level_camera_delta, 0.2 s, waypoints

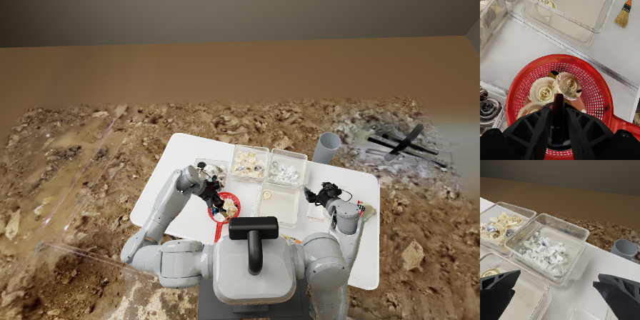R 317 1085 485, -23 58 78, 96 2 27, 79. L -125 1160 454, 47 88 -3, 21 -15 -97, 13. Camera 1302, -2 86 50, 100 2 0

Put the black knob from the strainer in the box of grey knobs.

L434500579509510484487
